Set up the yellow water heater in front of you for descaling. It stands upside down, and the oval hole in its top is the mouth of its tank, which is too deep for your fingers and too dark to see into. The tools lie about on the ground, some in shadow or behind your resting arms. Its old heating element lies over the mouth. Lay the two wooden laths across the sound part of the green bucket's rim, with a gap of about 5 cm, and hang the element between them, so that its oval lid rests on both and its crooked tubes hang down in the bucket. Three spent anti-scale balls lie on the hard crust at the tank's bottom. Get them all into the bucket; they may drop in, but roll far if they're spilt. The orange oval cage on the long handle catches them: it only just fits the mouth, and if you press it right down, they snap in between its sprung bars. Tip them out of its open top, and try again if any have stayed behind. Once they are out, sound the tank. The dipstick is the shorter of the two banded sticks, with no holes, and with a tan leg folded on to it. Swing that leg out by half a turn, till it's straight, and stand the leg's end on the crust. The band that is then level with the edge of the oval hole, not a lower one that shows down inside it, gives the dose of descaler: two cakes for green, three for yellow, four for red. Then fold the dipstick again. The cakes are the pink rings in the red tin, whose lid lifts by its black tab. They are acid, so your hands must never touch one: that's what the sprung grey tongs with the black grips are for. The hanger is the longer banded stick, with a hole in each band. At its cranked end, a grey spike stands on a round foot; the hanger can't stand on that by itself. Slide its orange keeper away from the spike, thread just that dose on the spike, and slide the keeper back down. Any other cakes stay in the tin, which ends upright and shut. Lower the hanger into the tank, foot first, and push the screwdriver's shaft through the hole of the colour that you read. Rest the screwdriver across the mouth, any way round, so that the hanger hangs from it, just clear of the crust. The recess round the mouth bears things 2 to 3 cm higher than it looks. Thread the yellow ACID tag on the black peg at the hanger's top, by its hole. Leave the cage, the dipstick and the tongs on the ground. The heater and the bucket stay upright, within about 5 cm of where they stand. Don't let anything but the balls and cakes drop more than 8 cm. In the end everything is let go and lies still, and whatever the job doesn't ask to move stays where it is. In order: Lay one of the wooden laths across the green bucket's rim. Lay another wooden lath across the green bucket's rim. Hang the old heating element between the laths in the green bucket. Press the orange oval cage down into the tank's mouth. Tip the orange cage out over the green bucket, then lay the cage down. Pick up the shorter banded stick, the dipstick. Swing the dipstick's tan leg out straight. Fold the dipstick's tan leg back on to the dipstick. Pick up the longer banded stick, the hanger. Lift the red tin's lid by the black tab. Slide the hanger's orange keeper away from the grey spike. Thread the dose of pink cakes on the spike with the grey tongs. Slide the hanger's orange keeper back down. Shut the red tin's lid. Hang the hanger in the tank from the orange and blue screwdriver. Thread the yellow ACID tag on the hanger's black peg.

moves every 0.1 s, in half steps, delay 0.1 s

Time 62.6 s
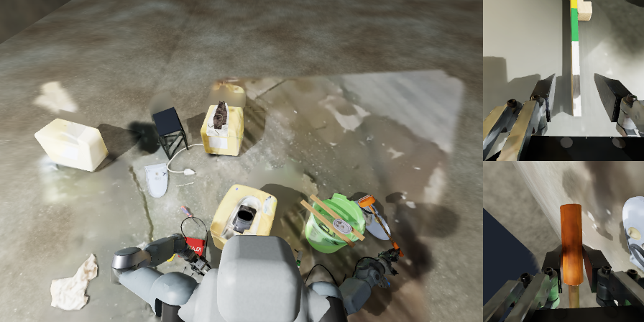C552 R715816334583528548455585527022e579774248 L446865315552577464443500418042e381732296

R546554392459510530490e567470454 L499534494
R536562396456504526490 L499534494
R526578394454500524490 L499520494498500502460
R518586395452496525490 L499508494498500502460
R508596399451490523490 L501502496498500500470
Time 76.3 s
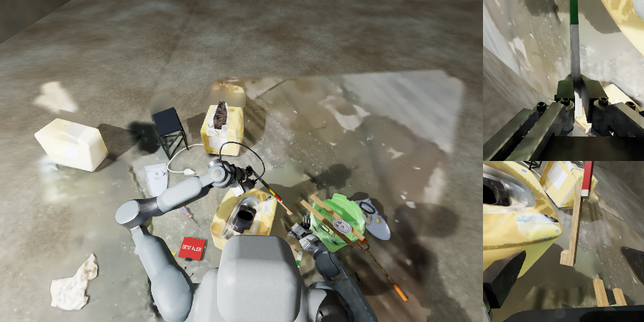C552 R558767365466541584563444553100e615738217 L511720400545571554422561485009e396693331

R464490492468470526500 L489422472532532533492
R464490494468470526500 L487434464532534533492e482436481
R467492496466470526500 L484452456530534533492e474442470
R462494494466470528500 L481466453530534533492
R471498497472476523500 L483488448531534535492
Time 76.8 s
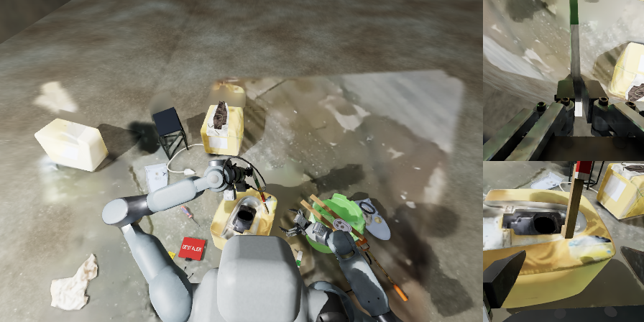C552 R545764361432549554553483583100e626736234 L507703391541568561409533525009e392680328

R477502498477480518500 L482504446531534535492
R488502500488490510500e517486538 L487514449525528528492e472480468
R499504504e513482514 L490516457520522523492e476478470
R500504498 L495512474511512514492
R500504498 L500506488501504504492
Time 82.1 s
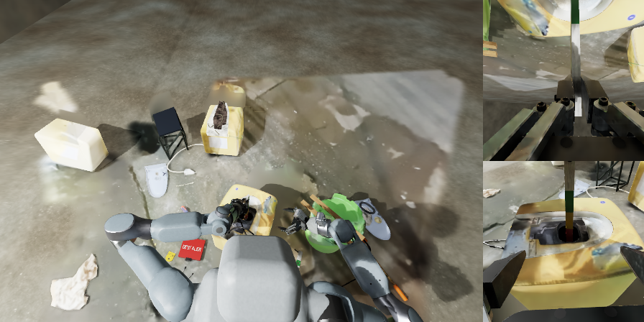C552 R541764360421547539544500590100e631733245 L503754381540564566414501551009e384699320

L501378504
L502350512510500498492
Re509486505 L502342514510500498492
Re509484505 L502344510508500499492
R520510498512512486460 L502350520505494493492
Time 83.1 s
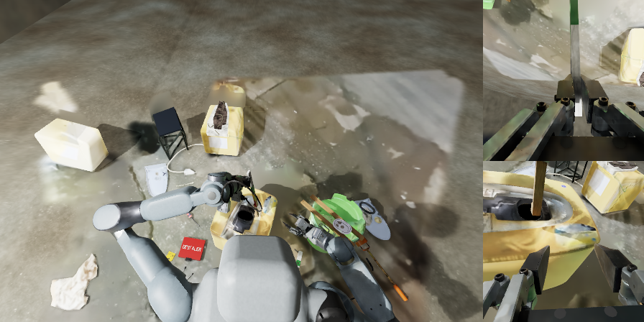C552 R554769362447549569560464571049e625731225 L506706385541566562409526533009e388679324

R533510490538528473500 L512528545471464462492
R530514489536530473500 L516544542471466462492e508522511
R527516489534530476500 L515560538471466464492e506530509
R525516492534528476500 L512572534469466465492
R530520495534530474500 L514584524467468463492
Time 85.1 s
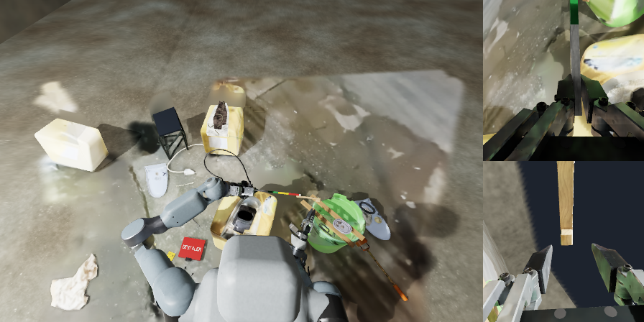C552 R592767373540447574492417445046e575772234 L518760398568564535489556418009e392721321

L501492504
L500494502
L500494502
hold
hold
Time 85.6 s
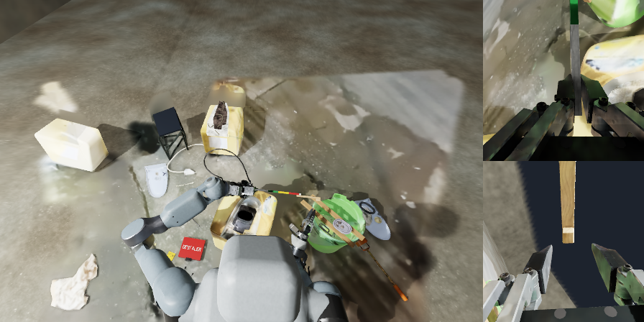C552 R592767373540447574492417445046e575772235 L518758398568564535489556418009e392721321

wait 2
R511488518502500502500
R521478537503498504500
R523474541
R522478531
R517480525502500502500
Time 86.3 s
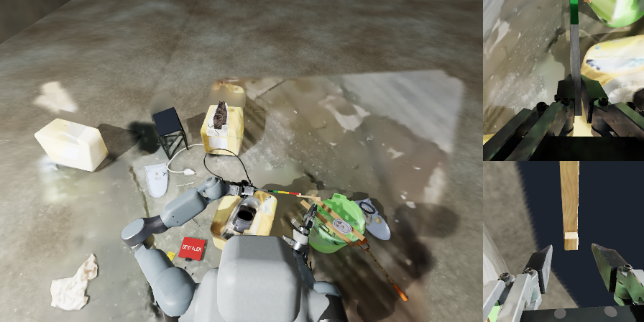C552 R595763379540446574494418443046e577773239 L518758398568564535489556418009e392721321

R516482524
R511490514500500500460e517498513
R505498503500502500460e513498506
R498500500500500500466
R496500501500500500483
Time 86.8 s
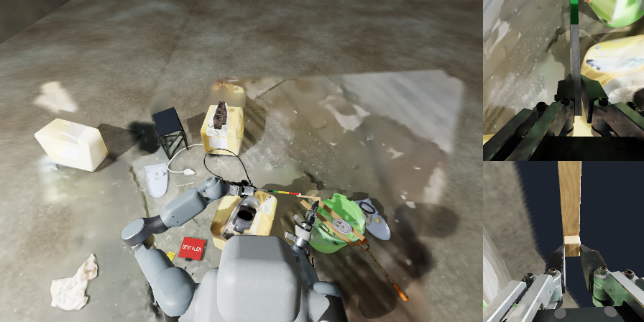C552 R598760383541446573495418443017e580773242 L518758398568564535489556418009e392721321

R498500500500500500483
R498500500500500500483
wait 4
R497504509502490510490 L500504500499502496492
R499508514502480522490 L500508500500504490492
R496510521504470532490 L502512500497504484492
R492512524503464538490 L502516500495504483492
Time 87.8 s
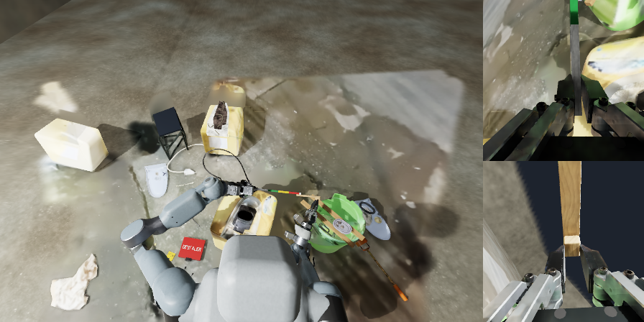C552 R598761385540449577510420441017e581772242 L518759399572560534491557419009e391723319

R482512526504458544490 L504518499497504480492
R474510527503454550490 L506518499496506478492
R462508527502452555490 L508520501494506477492
R454504524500450557490 L512522500495506474492
R444498516498446559490e538480485 L518522499495506472492
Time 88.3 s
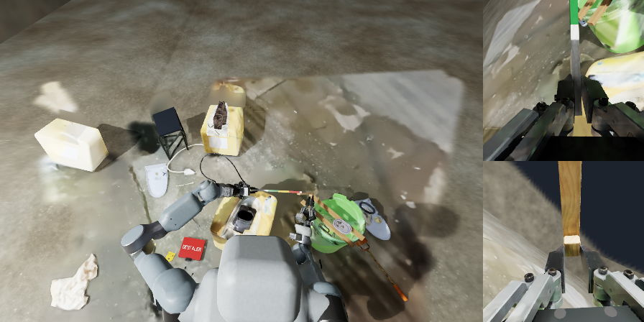C552 R591765393526463589566440456017e588769240 L520762399584546529497556417009e391728315

R437492511499446561490e542478486 L520522498493508473492
R429484502497446563490 L522520498493508473492
R422480496493446564490 L522522498493506473492
R422468483493448562490 L526522495493506473492
R423462477493450562490 L528518495493508473492
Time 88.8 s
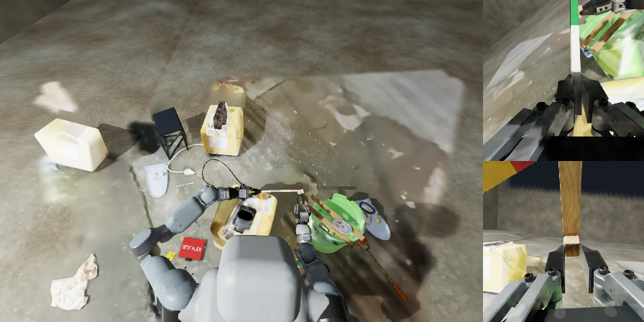C552 R574764395498475597600492500018e598763237 L526765399595524521505553415009e397737314

R430456472490456559490e527476481 L530516495496506476492
R436454469489458555490e519480478 L528516495496506478492
R445448465490464548490 L528512495494506479492
R454452468491468542490 L528510495495506483492e546540498
R462456470492474536490 L523508494498504486492e540536495
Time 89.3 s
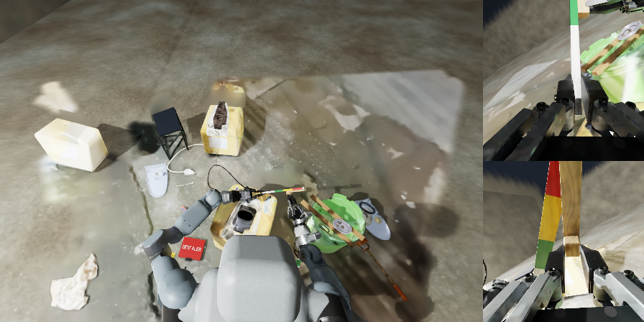C552 R558753389474476594583544534017e606757233 L533766398599504515511548413009e406745315

R469462473495478529490 L519508495498502486492
R481478483497486515490 L511508494497502492492
R490490492500494502490 L504508497
R489490494502496502525 L502506498
R489492494502496502525 L502506498
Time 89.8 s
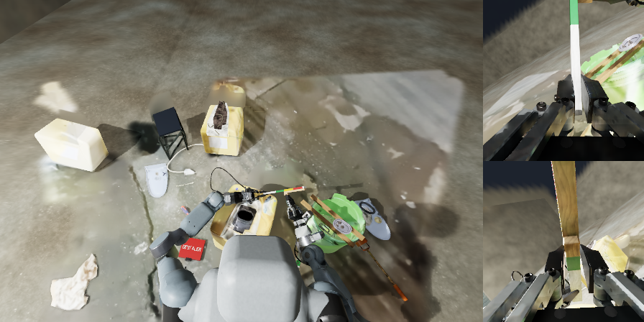C552 R554748385468475591570558541021e609754231 L536766398599496513513546412009e412750315

R491494495500498500520 L502506498
R500498498500500500506 L502506498
L500504498
hold
hold
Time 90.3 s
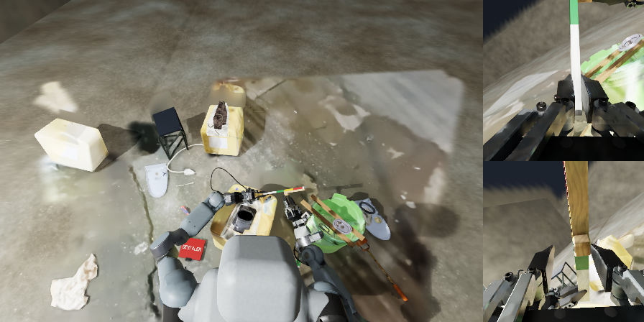C552 R552747384467475591569559542041e609754231 L536767397599496513513546412009e412750315

hold
R510508476
R520514452
R520518450 L461494487499502504492
R517514456 L420486474498504511492
R522544462481502493506 L384482466498506513492e420476451
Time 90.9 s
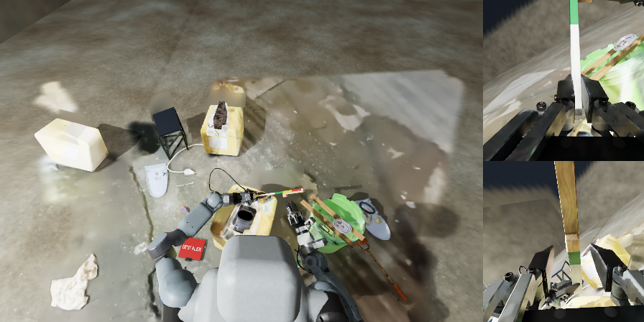C552 R555749376467474591569558542041e610748224 L531767395599499512511545411009e407748313

R528578465461504487506 L376476455496508513492e421472445
R533594460450506482505e535424455 L372482452495508515492
R537600455446506481500e532424462 L371486450497508517492
R538602453444506480500 L374496445497508517492
R538602453446506479500 L376508441495510519492e441456443
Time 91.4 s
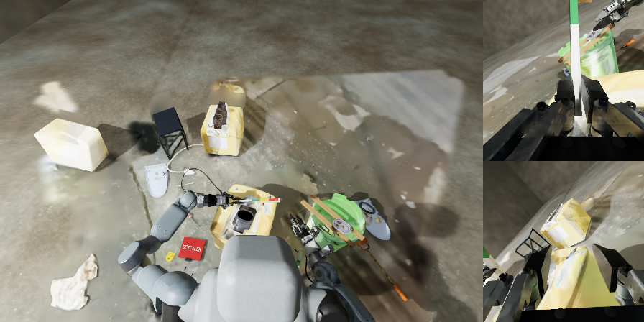C552 R564773366471516594579560514047e618733215 L498765383599514504498542409009e387737300

R536600453447504479500 L379518436495510519492e449458444
R538600453446504479500 L383522437495508519492
R539598455446506479500 L386540431494510523492
R537598457447506479500 L392548430494510523492
R536598461448504481500 L402562428494510523492
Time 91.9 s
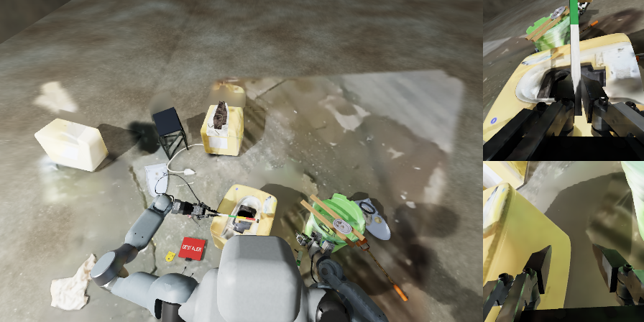C552 R575801353484566573589542482047e626724221 L467773366594534493481535408009e374724287

R538600463448504481500 L407574425492510524492
R541604470447506479500e503560583 L420590425490508524492
R538606473446506481500 L428600427492508526492
R532602484449504485500 L447610430492508526492
R531600490453504486500e476568604 L460616434492506524492
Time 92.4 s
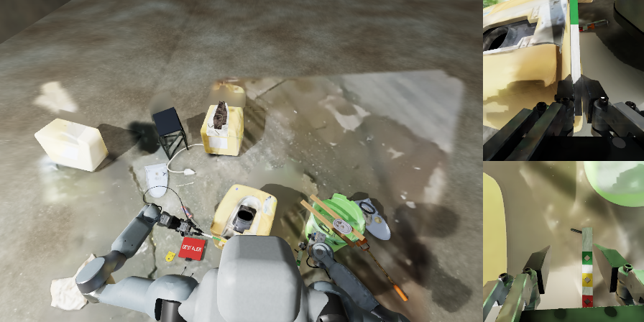C552 R585829341500595531592512463047e627736239 L445795347583554483466523409009e369717280

R522588500472504491500e490534581 L477622439492504522492
R515576505489502494500 L490628443492504522492
R504568499 L505630450493502519492
R500564498e499504527 L515630457493502519492
R504536497e515486530 L528632461493500518492e537578504
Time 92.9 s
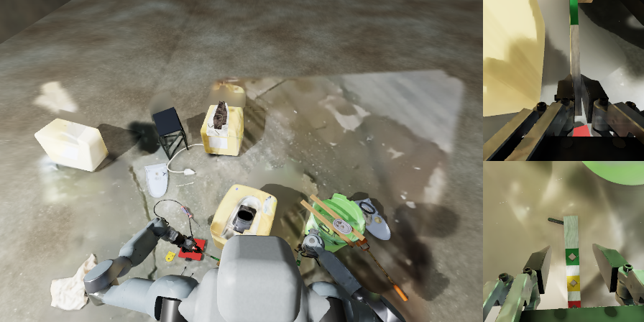C552 R588849340505599514592501460047e623746252 L441828333569569476459509409009e372725279

R508512497 L537630467493500516492e547584504
L534616476494498511492
Re514484520 L528600489496498511492
Re516478524 L511588494497498507492
R505500503 L506576499
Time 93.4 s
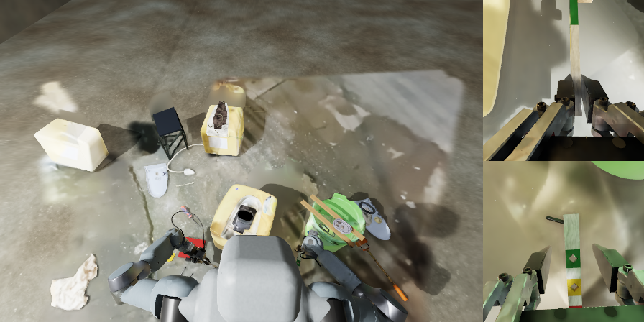C552 R588852340506599513592500460047e626743257 L448859326559576473458500409009e382742281

L495556505
L493540505
Re516478520 L497528509
Re518476523 L499524506
L499512506
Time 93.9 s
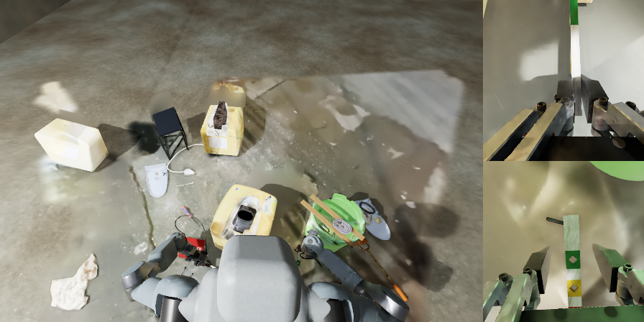C552 R588852340506599513592500460047e627741259 L449871325559576472459499409009e390749284

L499504506
L499504506
L499504506
L499504506
L499504506
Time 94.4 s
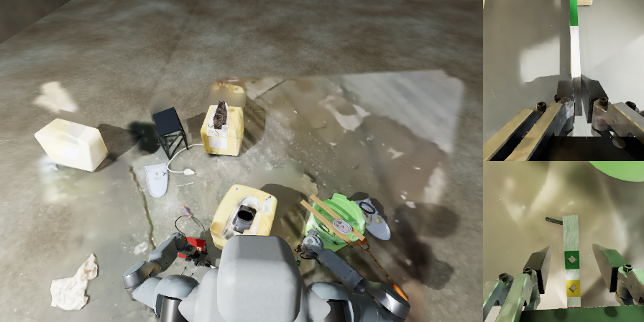C552 R588852340506599513592500460047e628740260 L449871325560575472458499409009e390750285

L499504506
L499504506
L499504506
L499504506
L499504506
L499504506
L499504506
R502530500 L499504506500498502532
R504560499 L499504506500498502532
R503568493 L501500504500500500525
